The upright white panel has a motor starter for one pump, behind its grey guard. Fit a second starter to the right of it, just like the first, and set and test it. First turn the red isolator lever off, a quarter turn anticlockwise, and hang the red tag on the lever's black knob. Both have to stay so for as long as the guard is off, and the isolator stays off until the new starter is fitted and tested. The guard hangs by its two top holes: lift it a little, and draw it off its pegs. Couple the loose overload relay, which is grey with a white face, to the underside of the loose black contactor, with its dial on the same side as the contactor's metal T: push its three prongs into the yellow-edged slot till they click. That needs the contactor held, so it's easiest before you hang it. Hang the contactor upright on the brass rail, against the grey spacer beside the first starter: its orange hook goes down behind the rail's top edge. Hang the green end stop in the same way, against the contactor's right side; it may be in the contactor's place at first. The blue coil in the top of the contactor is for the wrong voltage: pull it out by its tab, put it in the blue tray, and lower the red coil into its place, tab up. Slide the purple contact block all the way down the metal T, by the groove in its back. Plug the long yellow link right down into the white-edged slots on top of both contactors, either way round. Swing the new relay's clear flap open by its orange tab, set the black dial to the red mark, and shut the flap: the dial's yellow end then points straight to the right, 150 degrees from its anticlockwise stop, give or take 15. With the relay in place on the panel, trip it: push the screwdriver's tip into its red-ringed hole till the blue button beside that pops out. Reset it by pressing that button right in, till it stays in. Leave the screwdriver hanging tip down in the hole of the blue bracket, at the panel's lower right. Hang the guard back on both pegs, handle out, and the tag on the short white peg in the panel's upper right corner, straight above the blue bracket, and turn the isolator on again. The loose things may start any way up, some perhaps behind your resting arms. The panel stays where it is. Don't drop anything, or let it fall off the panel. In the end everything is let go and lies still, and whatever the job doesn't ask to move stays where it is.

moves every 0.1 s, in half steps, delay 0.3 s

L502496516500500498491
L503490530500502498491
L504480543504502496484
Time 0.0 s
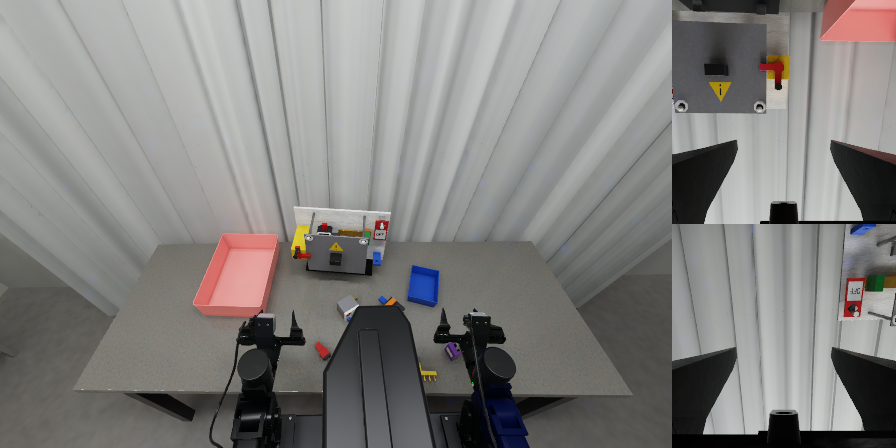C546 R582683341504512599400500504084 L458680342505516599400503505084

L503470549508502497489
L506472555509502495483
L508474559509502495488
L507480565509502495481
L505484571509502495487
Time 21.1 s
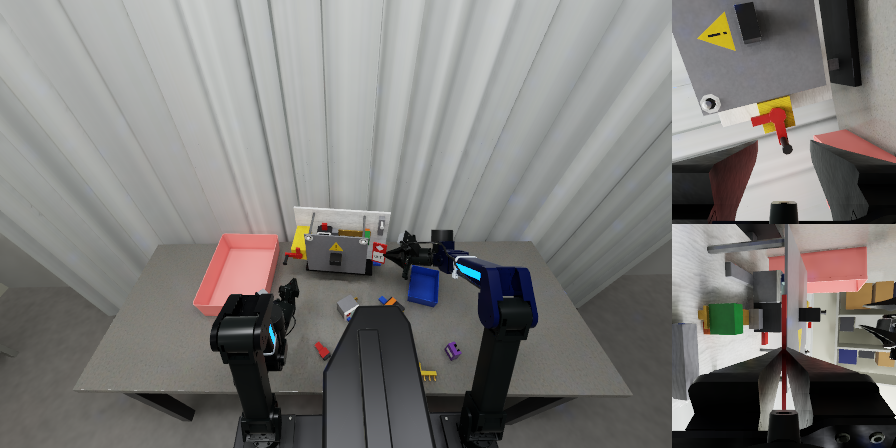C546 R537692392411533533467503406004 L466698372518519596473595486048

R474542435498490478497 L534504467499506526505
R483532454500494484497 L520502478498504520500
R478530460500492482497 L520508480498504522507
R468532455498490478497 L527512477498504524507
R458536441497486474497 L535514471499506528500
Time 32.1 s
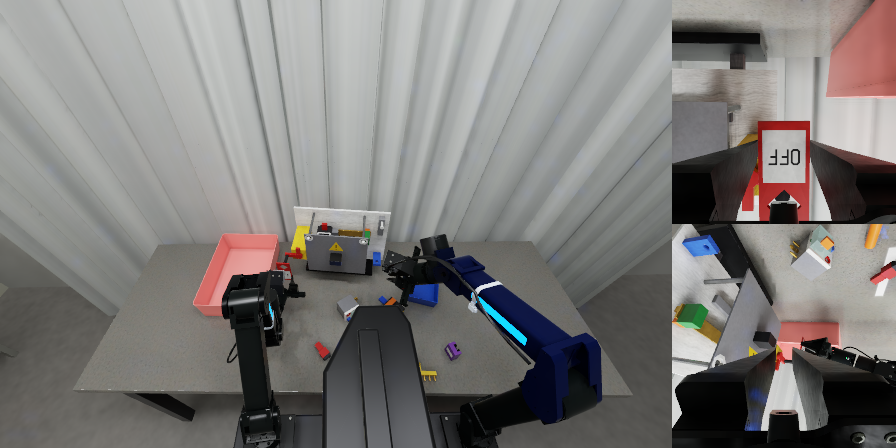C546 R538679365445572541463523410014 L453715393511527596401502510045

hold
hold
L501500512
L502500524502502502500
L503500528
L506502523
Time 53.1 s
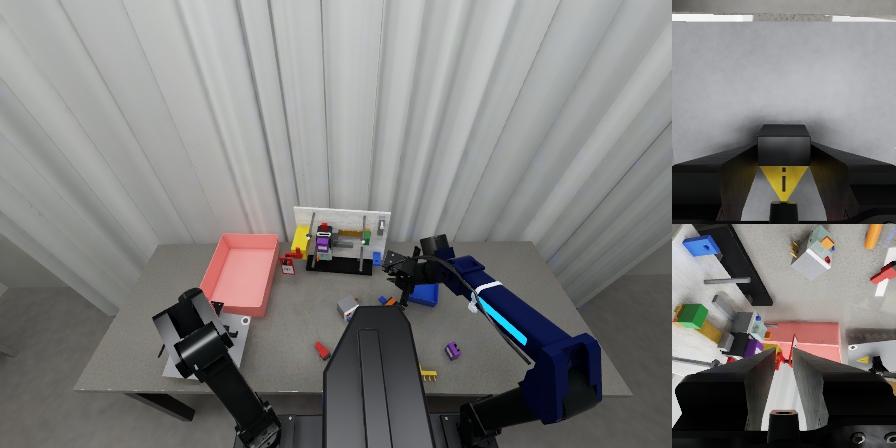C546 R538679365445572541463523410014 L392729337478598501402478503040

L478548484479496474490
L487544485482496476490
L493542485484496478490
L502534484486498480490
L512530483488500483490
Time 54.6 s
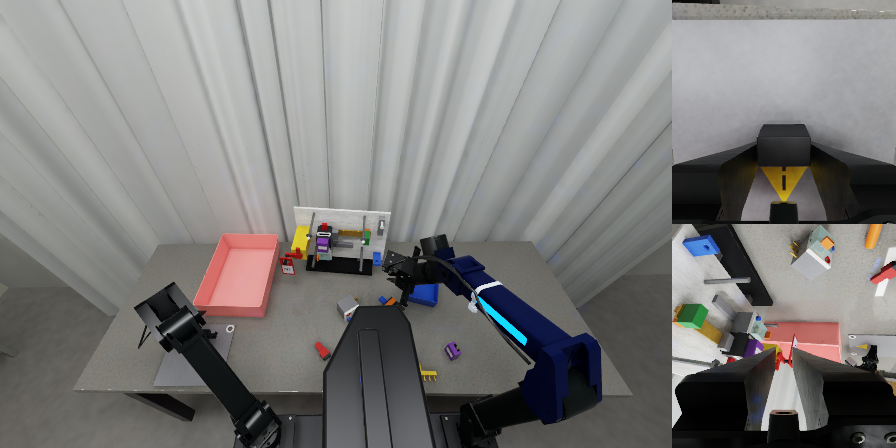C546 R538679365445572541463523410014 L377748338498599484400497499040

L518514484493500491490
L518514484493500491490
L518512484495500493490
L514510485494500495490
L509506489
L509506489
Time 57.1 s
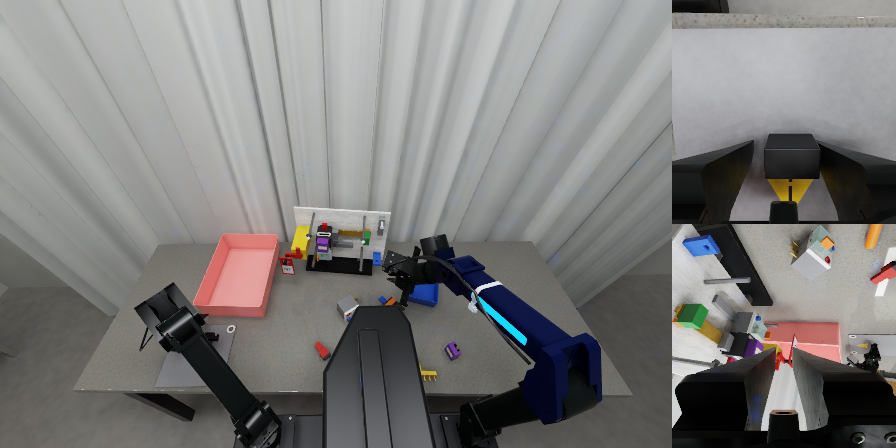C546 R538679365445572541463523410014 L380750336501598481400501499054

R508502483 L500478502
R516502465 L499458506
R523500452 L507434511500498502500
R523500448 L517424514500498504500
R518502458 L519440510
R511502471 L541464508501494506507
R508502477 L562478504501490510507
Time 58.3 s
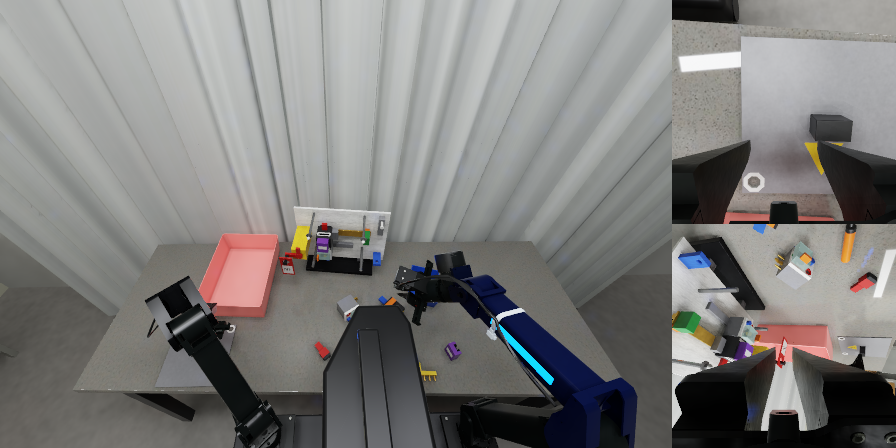C546 R544678352445572542463524410014 L396734339497598482400496494063

L547488515507490511505
L553488517509488511505
L566488521509488513500
L549490517507490511500
L547492517509488509505
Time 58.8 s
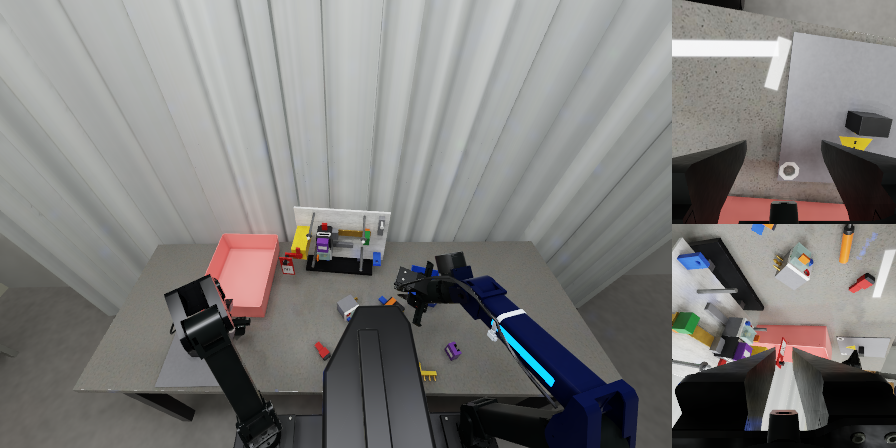C546 R544679352445572541463523410014 L412731341491599486402489486070

L554492518511486511505
L568490523511488511500
L548492521509490509500
L546492519509488507505
L554492520511488507505
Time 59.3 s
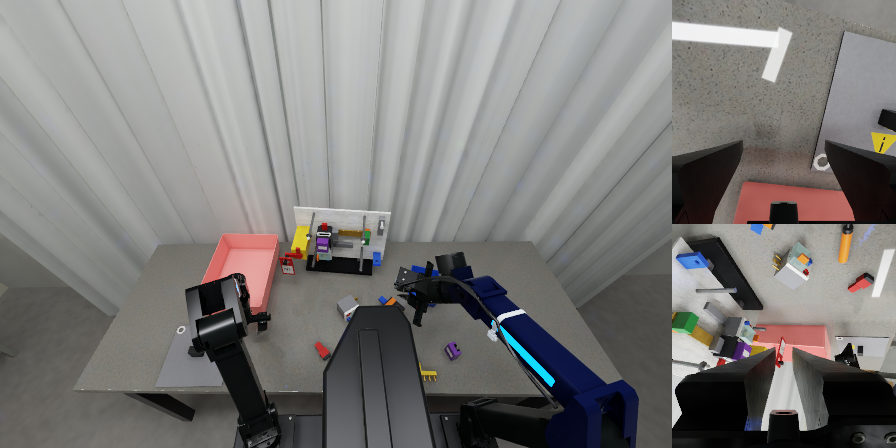C546 R544679352444572541463523410014 L426730344488599490403486480075

L570492525513490507500
L550494521511490507500
L546494521511488507500
L554494522511488507500
L568494527513488507500
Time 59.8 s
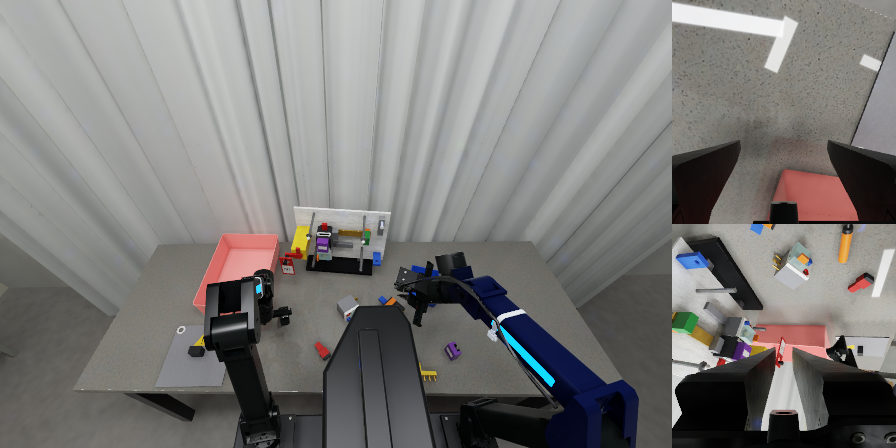C546 R544679352444572541463523410014 L441730348486599495405485473079

L548494523512490505500
L546496523512490505500
L554498524512488505500
L569498529514490505500
L548498523512490505500
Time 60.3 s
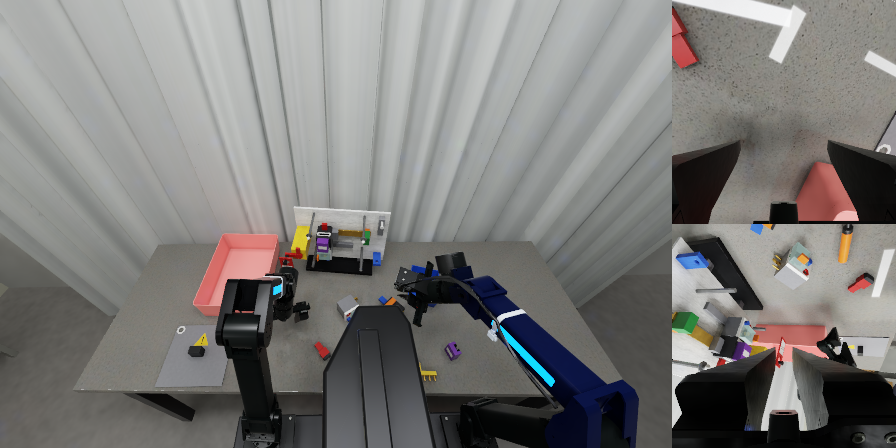C546 R544679352444572541463523410014 L455729352484599500407485466079

L546498523512490503500
L554498526512488503500
L569498529514488503500
L550498523512490503500
L544500521512490503500
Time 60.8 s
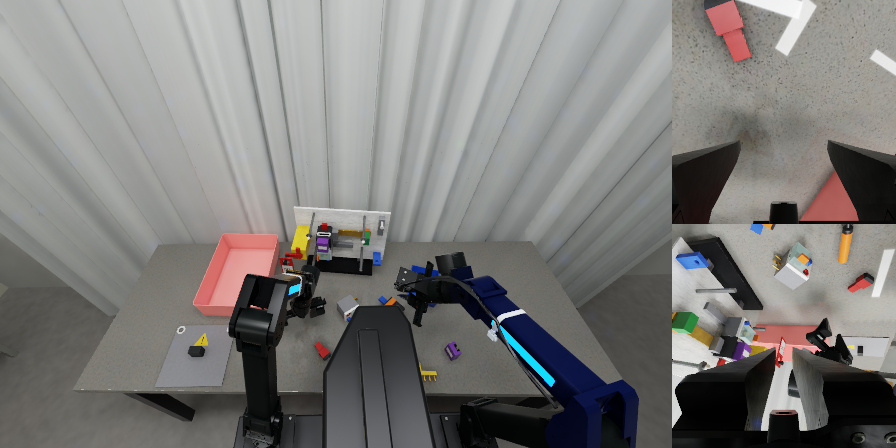C546 R544679352444572541463523410014 L469730356485599505409488461079

L552500525512490503500
L567502531514490501500
L548500523510490501500
L546500523510490501500
L553502528512490501500
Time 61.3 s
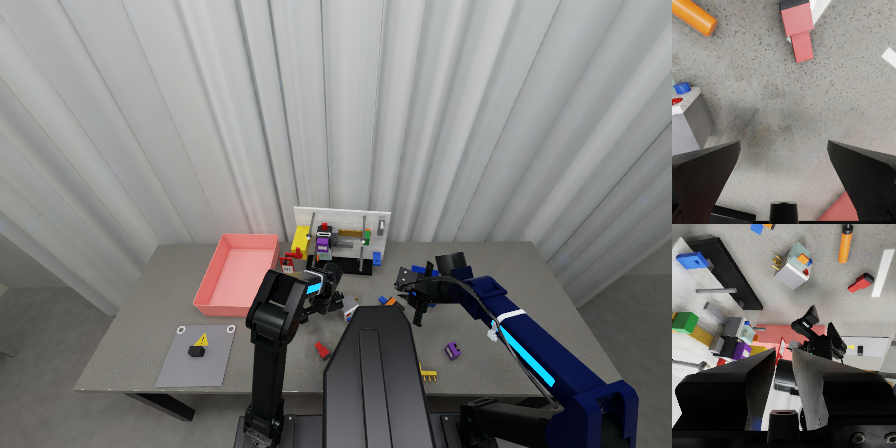C546 R544679352444572541463523410014 L486730362486598511411492456079

L565502529514490501500
L548502521510492501500
L536500520510492501500
L530502521508492501500
L530502521508492501500
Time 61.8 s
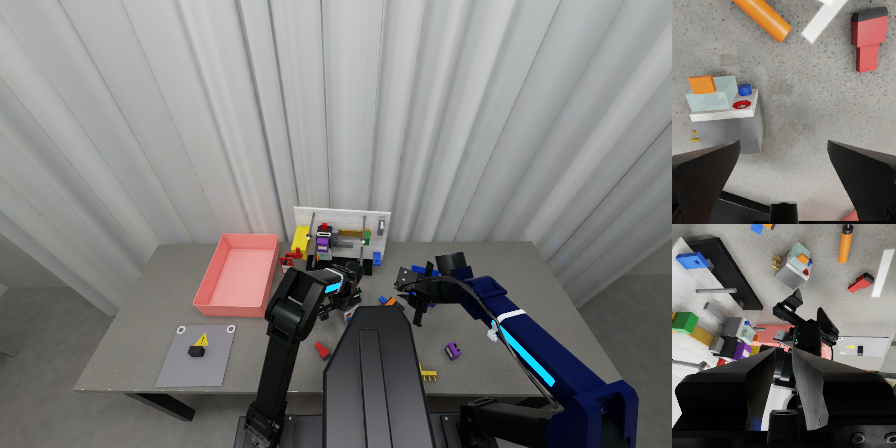C546 R544679352444572541463523410014 L500731366488598516413498451079

L525500515508494503500
L517500512508494503500
L513500511508496503500
L511498513506496503500
L509498515506496503500
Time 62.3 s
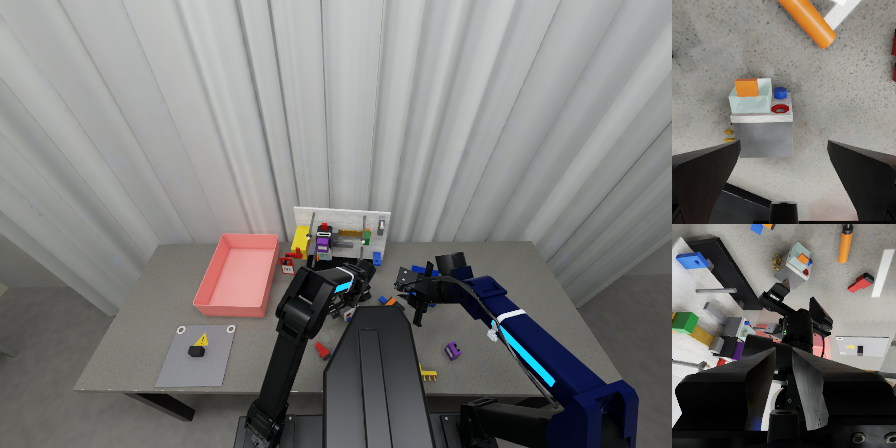C546 R544679352444572541463523410014 L507732369490598518415501448079

L509500513506496505500
L509500509506498505500
L505500507506498505500
L499498508506498505500
L495498508506498505500
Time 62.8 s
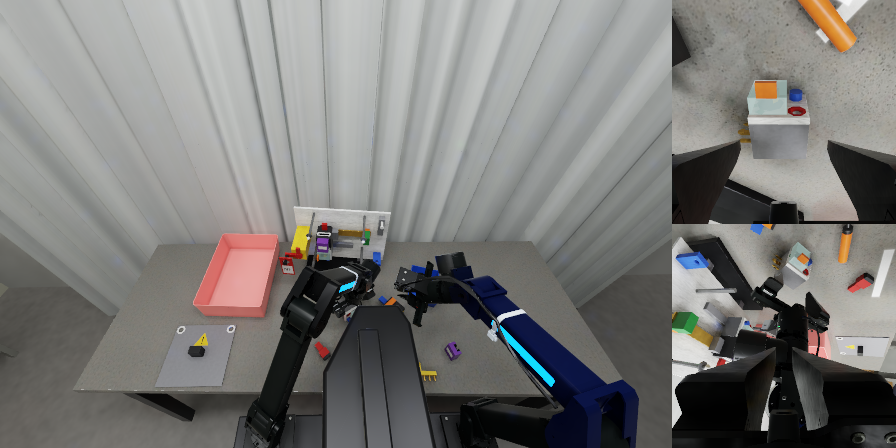C546 R544679352444572541463523410014 L510733370490598519416502446079

L495498508506498505500
L495498508506498505500
L493498507506498505500
L495498506
hold
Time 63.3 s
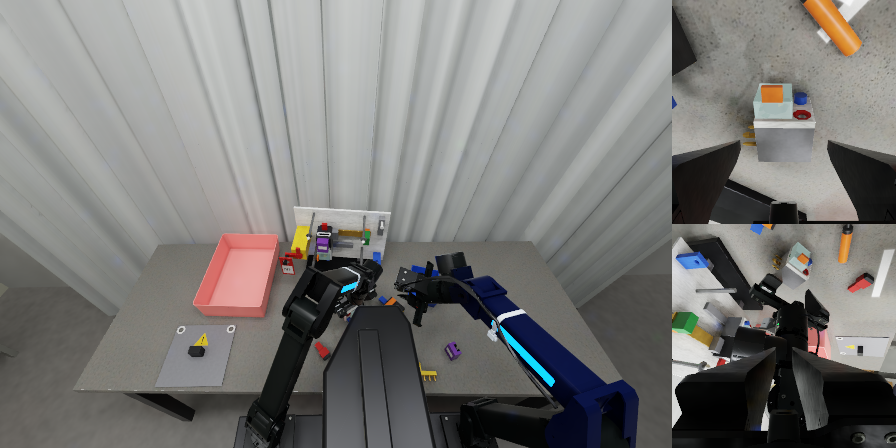C546 R544679352444572541463523410015 L511733370490598520416502446079

hold
hold
hold
hold
L499522506
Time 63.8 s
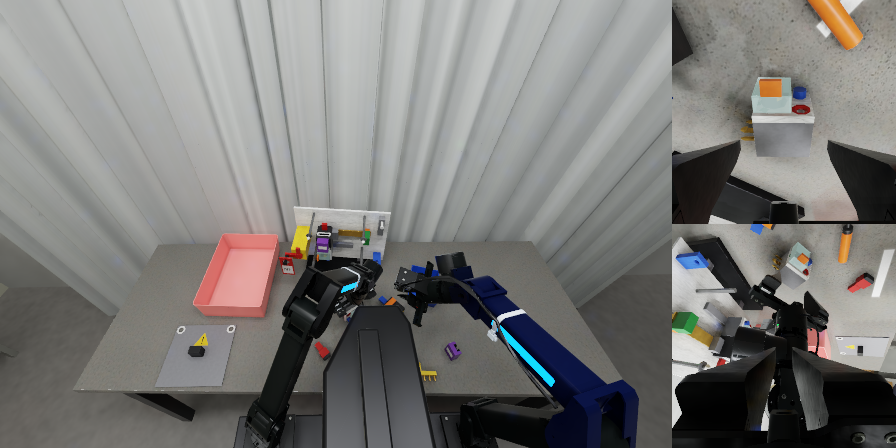C546 R544679352444572541463523410015 L510733371488597521416502446079

L497540512502504500500
L497538510
L497530510
L497526512
L495528510
L495524508
L497518508
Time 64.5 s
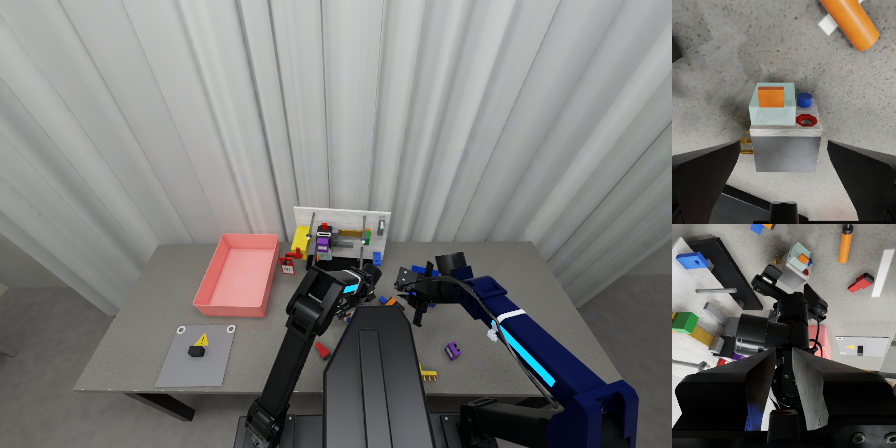C546 R544679352444572541463523410015 L510741373489597522415502447079

L497514506
L497512506
L497514506
L497516506
L498514504
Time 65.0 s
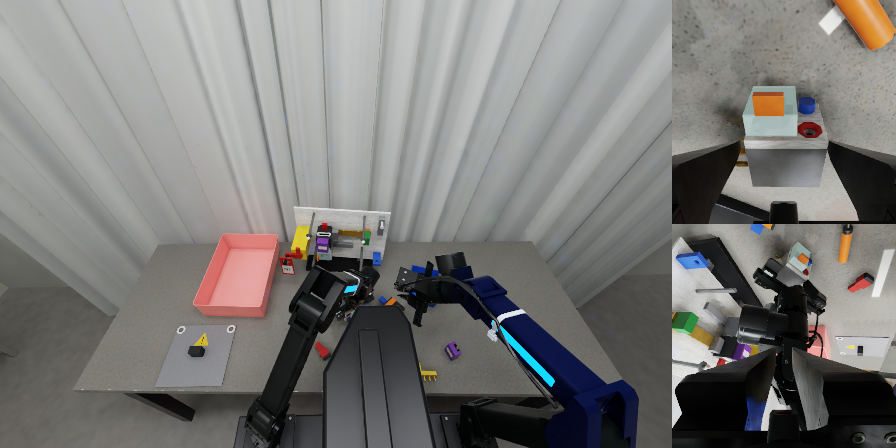C546 R544679352444572541463523410015 L509744374489597523415502447079

L498508502498502500460
L500502502498502500460
L500502500498502500460
L500502500500500500460
L500502500500500500460
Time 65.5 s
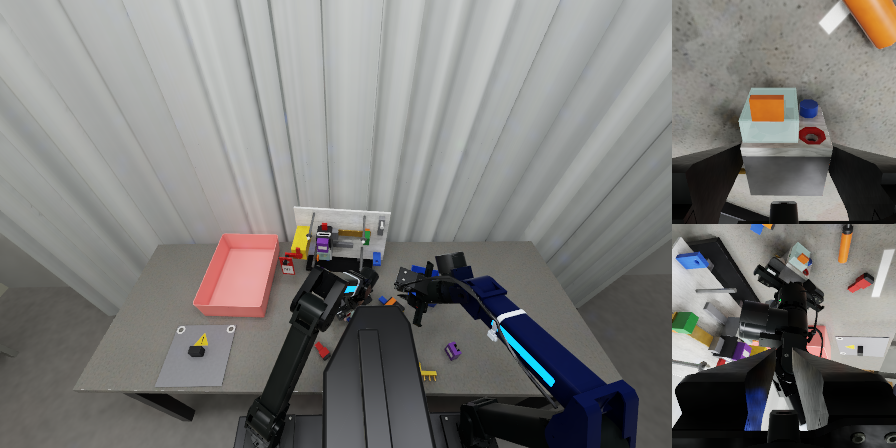C546 R544679352444572541463523410015 L509746375488597522415502447062

L500502500500500500460
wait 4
L500480500500500498490
L500458498
L500450496499502486490
L504448500500502476490
L506462503503504466490
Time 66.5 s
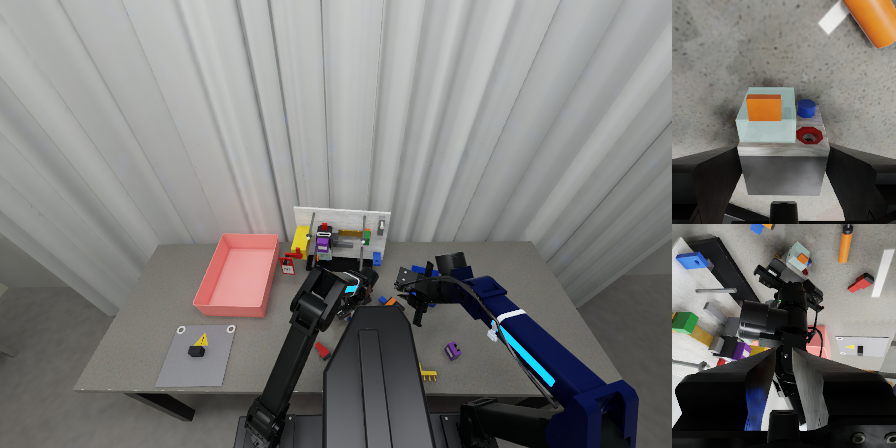C546 R544679352444572541463523410015 L508743374490597521415503447062

L510470501504506458490
L516472504509508455490
L517468508511510453490
L519464510515512453490
L519460510517514453490
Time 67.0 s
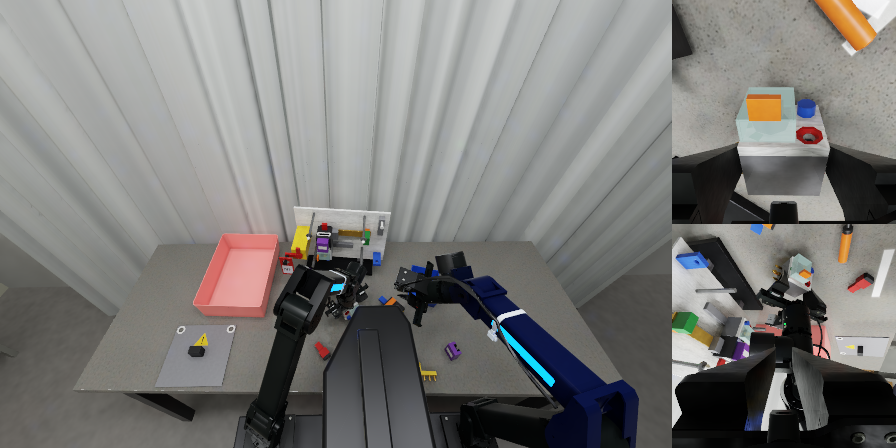C546 R544679352444572541463523410015 L508738372513597521417522448062

L517458510521516454490
L519456510523516454490
L517454510525518456490
L517450510527520456490
R491512505498492504510 L515448510529522457490
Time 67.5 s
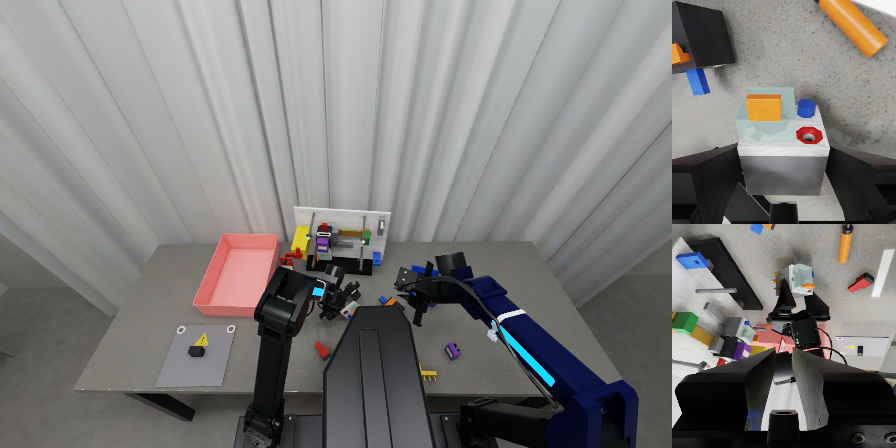C546 R544679352444572541463523410015 L509734371545585527426552457062

R483526512495486508510 L515448508532522459490
R472544521495476514526 L516446506534522461490
R465552529496470518521 L514446503534524465490
R472538521498476516512 L512456503525520474490
R470536523500476518523 L510460501527520477490
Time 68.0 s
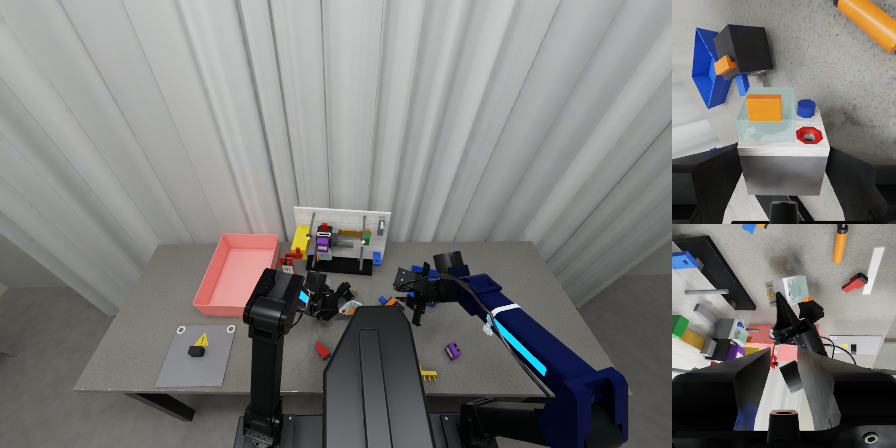C546 R541686354437571532471517406037 L510726372572561533442579479062

R463540528500474522521 L508460497529520473490
R470538523498478518512 L508462497527518477490
R471536525500478522521 L510466501518514486490
R465540533501476528520 L510472501511510491490
R471538523500480522512 L508480499507508493490
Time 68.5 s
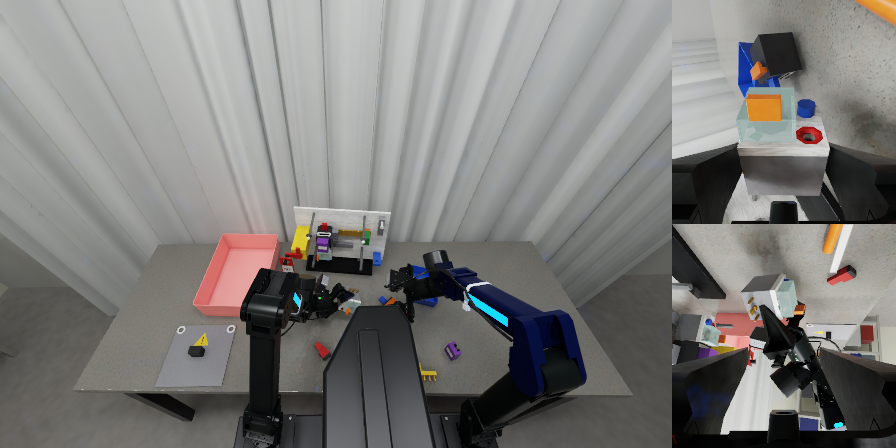C546 R534697359423562517486509401068 L510722372583545533454588496062

R473534523502482522500 L506482497507506495490
R471532525502482524500 L508482497507506495490
R473540523500484524500 L508480499507506495490
R483522512500490516500 L508482501507504495490
R487514511503492514500 L506488501504502496490
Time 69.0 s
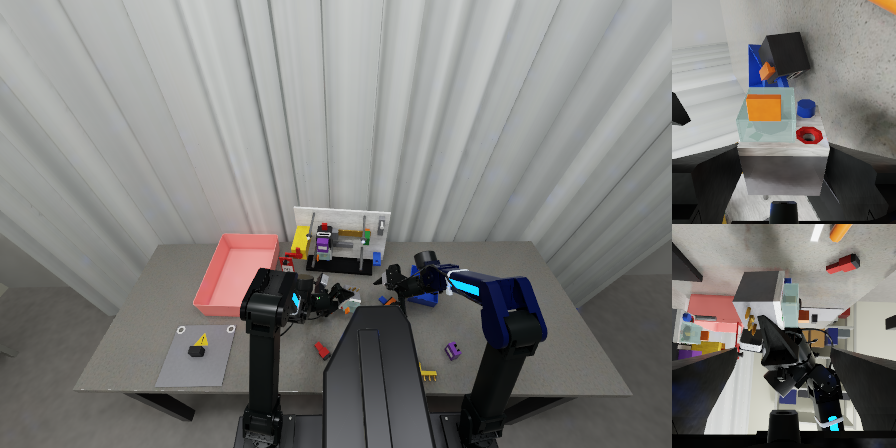C546 R528706365412548505498507400083 L511721371584544533455589497062

R487514513501494514500 L502494500
R487522513499494514500
R489518509499494512500
R491514507501496510500
R493512507501496510500
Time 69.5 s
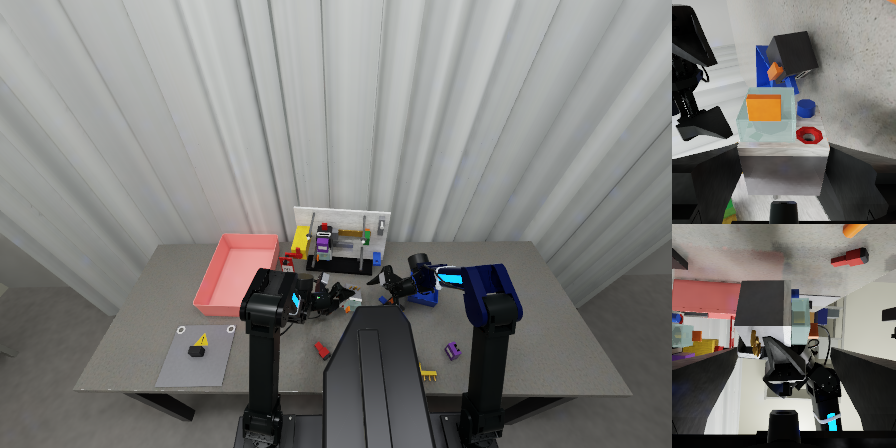C546 R524711368407538499503507400083 L511719372585541533457590501062

R493512507499496508500
R493514505499496508500
R494512503497496508500
R496508502497498506500
R498504498
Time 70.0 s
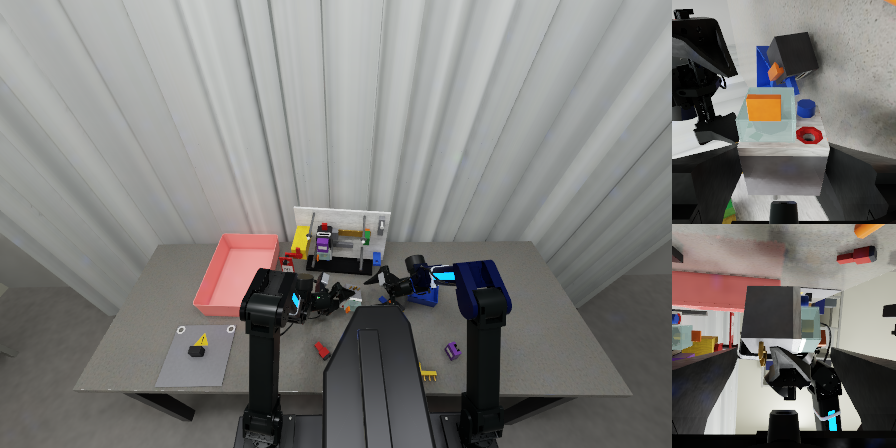C546 R522713370405531497505508400083 L511719372585541532457590500062

R498504498
R498504496
R498504496
R500506496
R500504498
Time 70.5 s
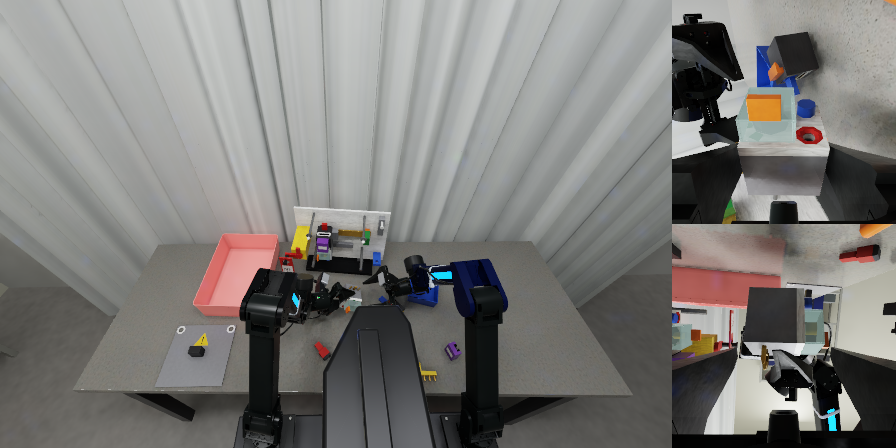C546 R522714371404529497506508401083 L511719372585541532457590500062

hold
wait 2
R478508498
R460516498498498498500
R460514500
R466512501
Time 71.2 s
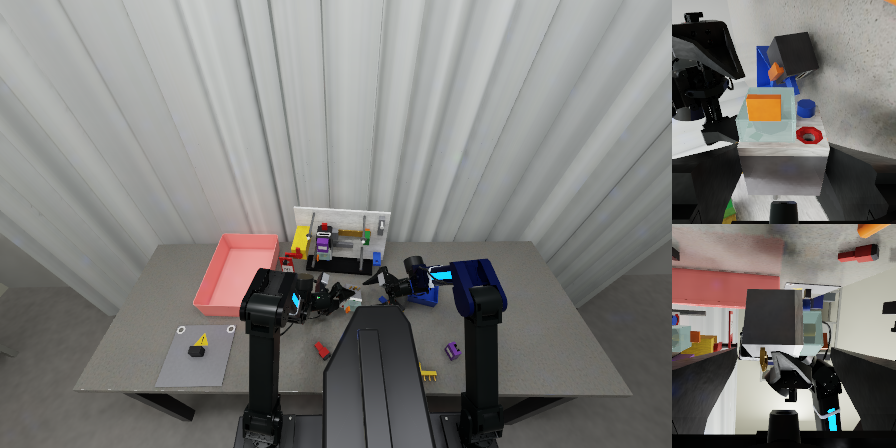C546 R520715370404529496506507400083 L511719372585541533457590500062

R464510498 L508494499
R460510494 L511492495502506498490
R461510490 L515490491502510496490
R461510486 L517488490505512494490
R462508482 L519484490505512492490
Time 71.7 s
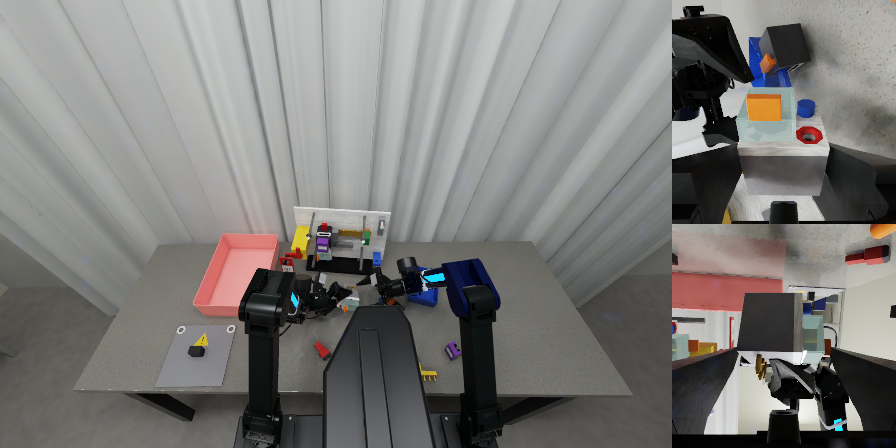C546 R515717372405530498504507400083 L509721373582544536454589497062

R462508480498494500500 L521482488507512493490
R460510478496492500500 L524482486507514493490
R456508477496492500500 L524480486507516491490
R458506476498492500500 L527478487507516491490
R462504474498490502460 L530476485507518489490
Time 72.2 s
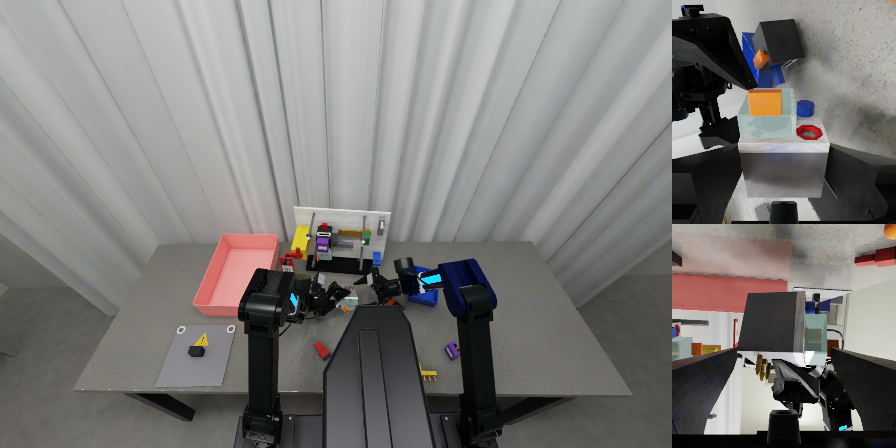C546 R513718373405530500502507400083 L507722374580546538452588494062

R467504472498490502460 L532474483507518489490
R469502473498490502460 L534474481507520489490
R460498476500490500460 L535476475505522486490
R460498478502490500460 L537476472505524486490
R464494480502490502463 L546474466506528484490
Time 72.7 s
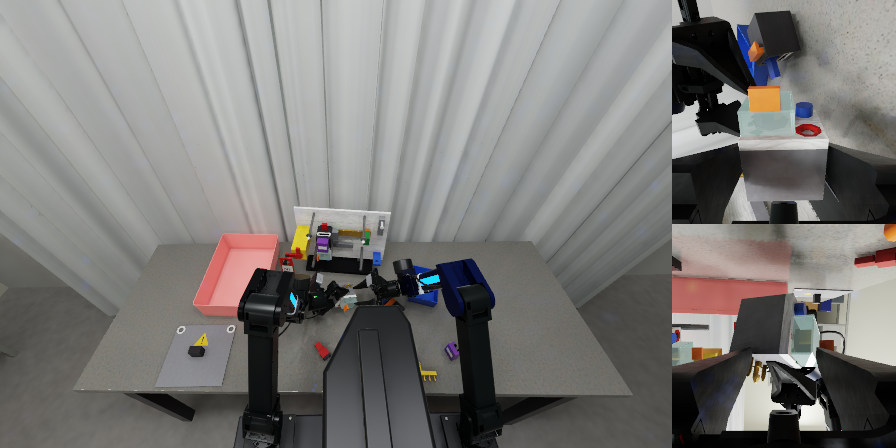C546 R513720373405530500502505400043 L505722376578547541451587493062

R464494480504490502469 L552474461504530482490
R460492480506488503480 L555472457502530482490
R461496492510492497495 L553478453496530481490
R466494495510492499500 L557476450494532479490
R466494495510492499500 L557476450494532479490
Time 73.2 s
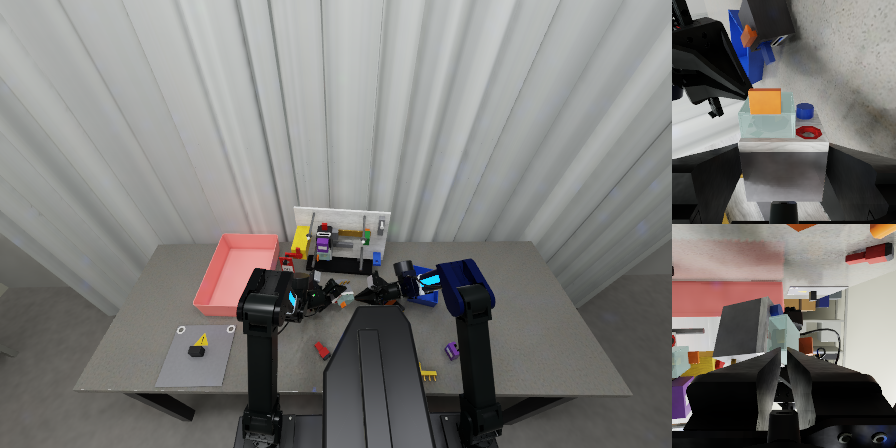C546 R513720371404529497503501400000 L503722379575548545448585496062

R466494495510492499500 L557476450494532479490
R466494495512492499500 L557476450494532479490
R466494495512492499500 L557476450494532479490
R466494495512494499500 L557476450494532479490
R466494495510494499500 L557476450494532479490
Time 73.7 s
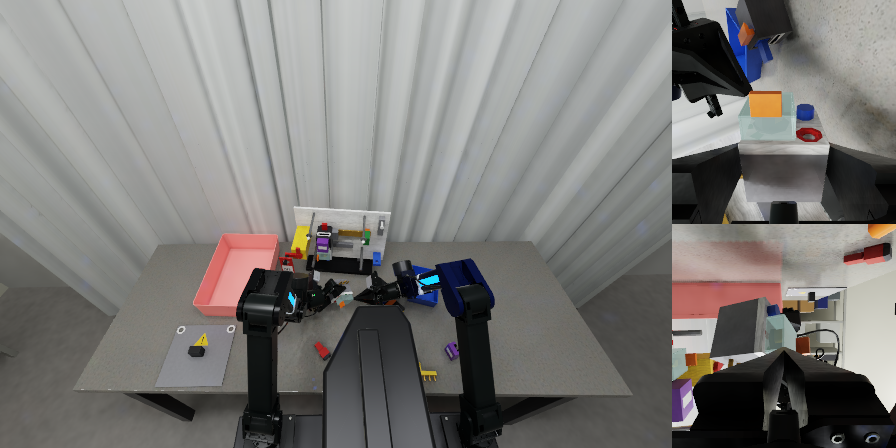C546 R513720371404529497503501400000 L503722379575548545448585496062

R466494495512494499500 L557476450494532477490
R466494495510492499500 L557476450494532477490
R466494495510492499500 L557476450494532477490
R466494495510492499500 L557476450494532477490
R466494495512494501500 L557476450494532477490
R466494495512494501500 L557476450494532479490
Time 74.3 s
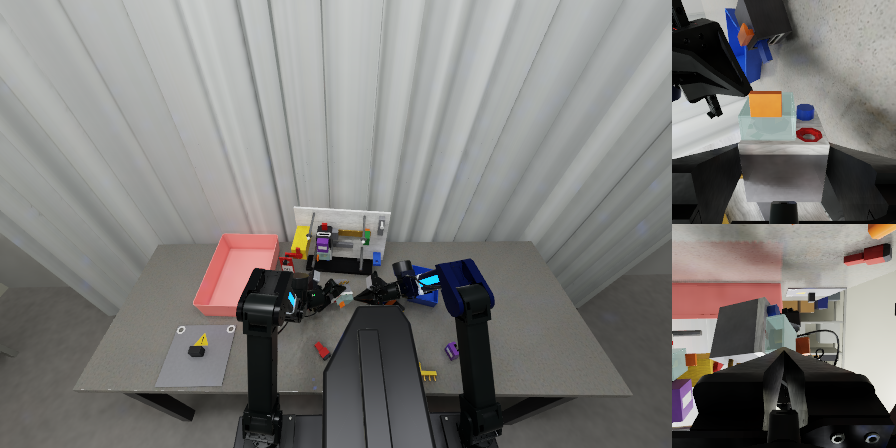C546 R513720371405530497503501400000 L503722379575548545448585496062

R466494495512492499500 L557476450494532479490
R466494495510492499500 L557476450492532477490
R466494495510492499500 L557476450492530477490
R466494495510492499500 L558476448492530477490
R467494493510492501500 L557476450492532477490
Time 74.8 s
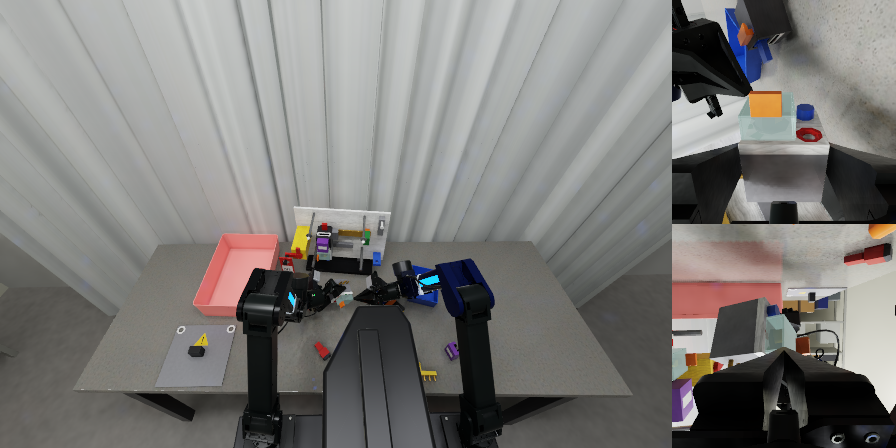C546 R513720371405530497503501400000 L503722379575548545448585497062

R466494495512494501500 L557476450494532479490
R466494495512494501500 L557476450494532479490
R466494495512492499500 L557476450492532477490
R466494495510492499500 L557476450492530477490
R466494495510492499500 L557476450492530477490
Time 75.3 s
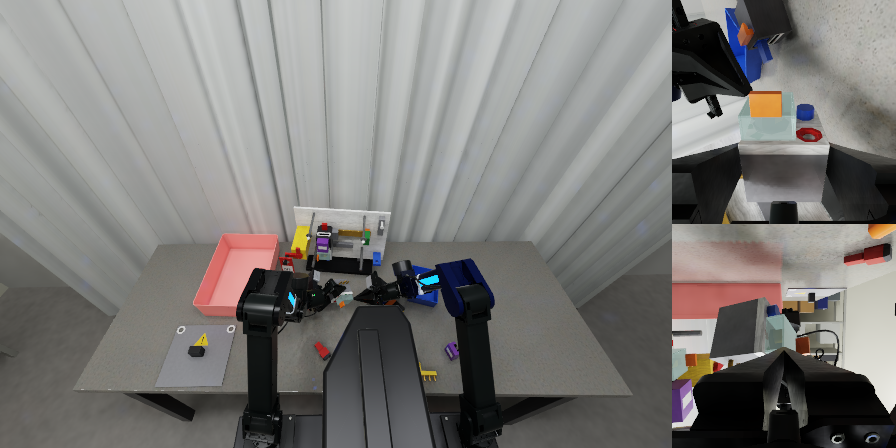C546 R513720371404529497503501400000 L503722379575548545447585497062

R466494495510492501500 L557476450492532477490
R466494495512494501500 L557476450494532477490
R466494495512494501500 L557476450494532477490
R477492490512492499500 L557476450494532477490
R487492485510492499500 L557476450492532477490
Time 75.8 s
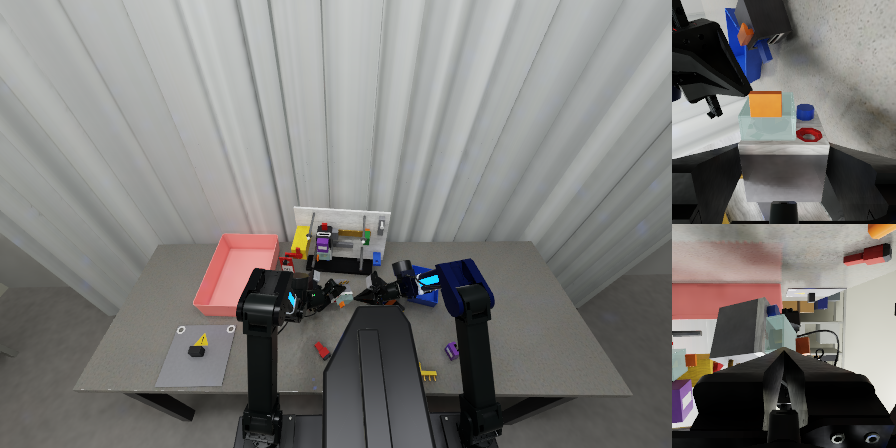C546 R513720371404529497503501400000 L503722379575548545448585497062

R496490481510492499500 L557476450494530477490
R502492480508494501500 L555478453494528479490
R506492482508494501500 L548478459494526481490
R510494483508496499500 L540480464494522483490
R514496485508496497500 L534484467493520485490
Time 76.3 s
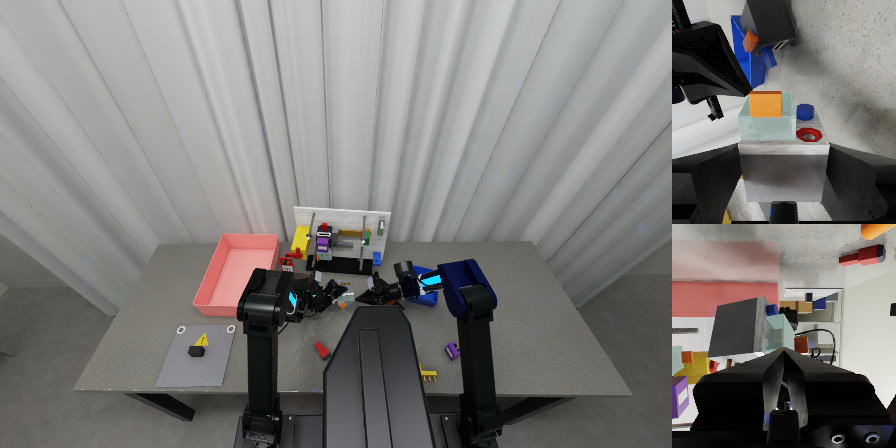C546 R515719368404529496504502400000 L505722377578546542450586498062

R517500488506498497500 L527488473495516487490
R523500492506500497500 L518490480495512491490
R528500497507500495500 L512494485495508493490
R524502502507500493500 L505498490496504496490
R519498506507502495500 L494508497
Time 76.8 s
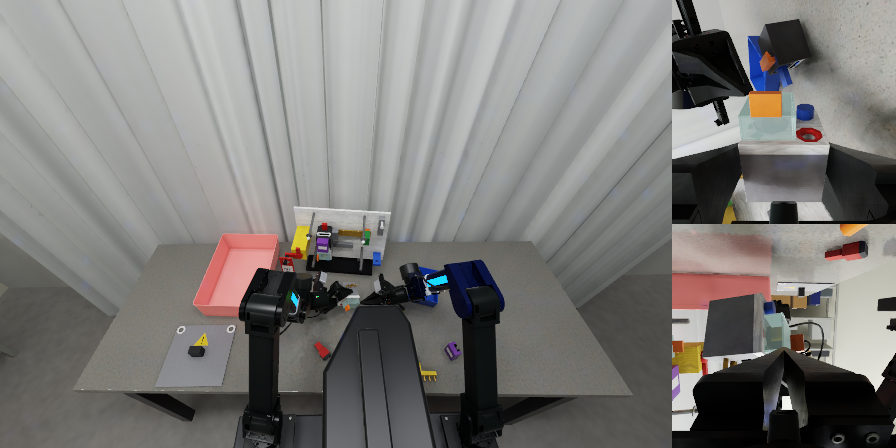C546 R520717364404527494507503400000 L511719373585541533456590502062

R518494504504500496500 L478516518499486510490
R518494506 L478516522501484510490
R518494504 L484514514499490508490
R516494504 L493506507500494504490
R516494502 L495504506
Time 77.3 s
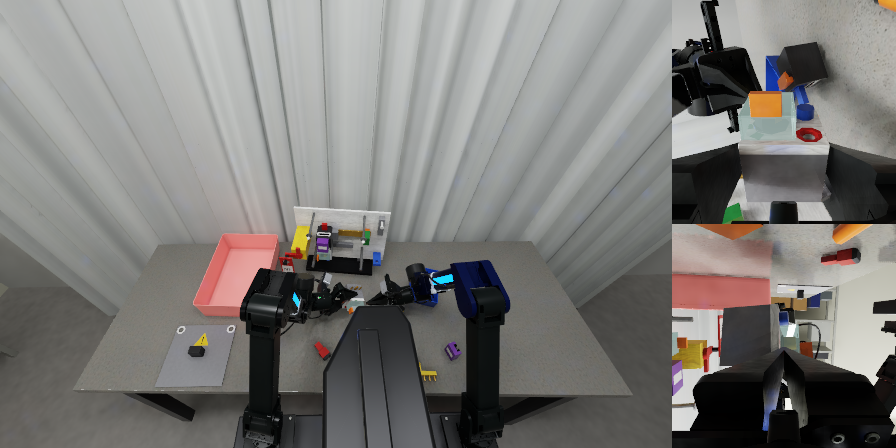C546 R524716365404528495507505400000 L512718371587539530458591502062

R514494501 L498502502
R508496503
R504496504
R500496504
R500496502
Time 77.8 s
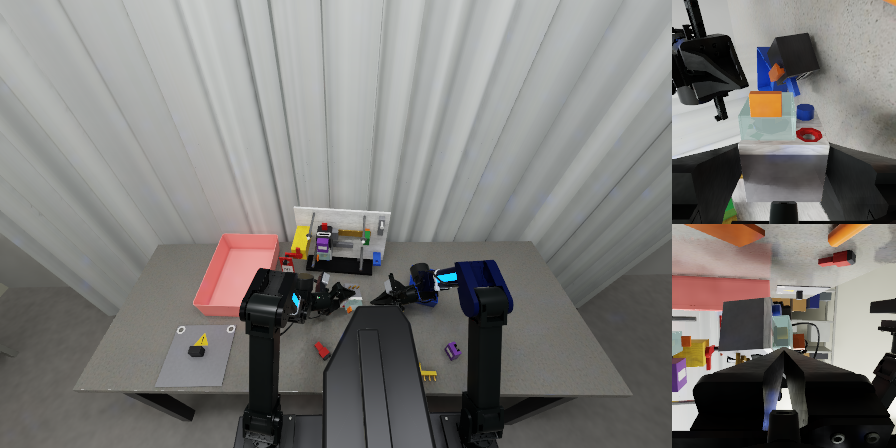C546 R527716365404529495507505400000 L512719371585541532457590501062

R500496502
R500496502
R500498502
hold
hold
hold
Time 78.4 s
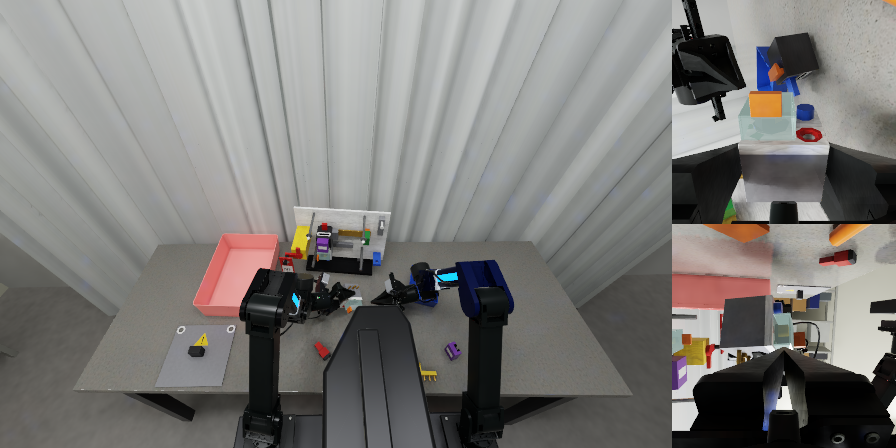C546 R527715365404529495507505400000 L512719371585541532457590501062

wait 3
L500480498
L500458496500502502490
L510448477497514506490
L516456457495524512490
L524472438491534513490
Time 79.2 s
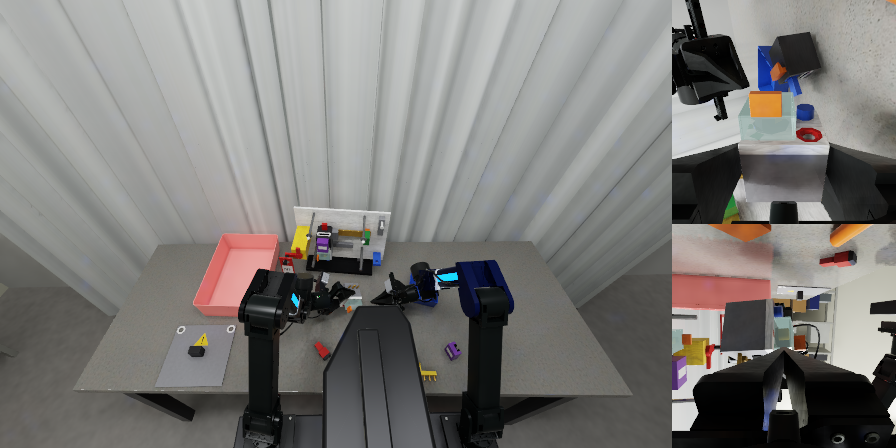C546 R527715365405530495507506400000 L511713371585541532456590502062

L527482430489538513490
L527486430489542511490
L529484435489544509490
L530486439489546505490
L532488441488546501490
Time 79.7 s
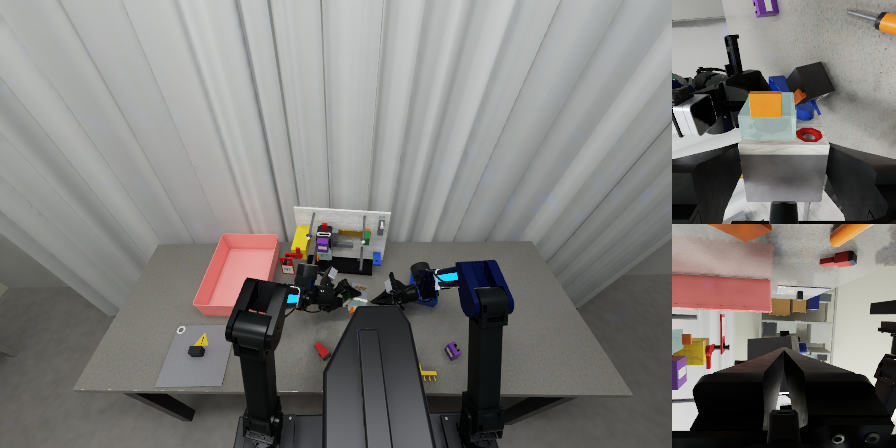C546 R527715365405530495507506400000 L516707361586550512449585508062

L534496445486548497490
L533498451484548494490
L534500459483546490490
L536502465481544486490
L537506476482540484490
